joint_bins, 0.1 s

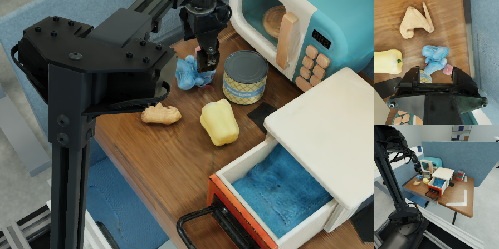R joints 36 24 -4 -1 61 49, 320 234 80, 4 15 -99, 23 96 16, 51. Camera 32 -154 593, 33 47 -82, 82 -57 0

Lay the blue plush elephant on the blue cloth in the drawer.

131 133 130 128 122 129 255
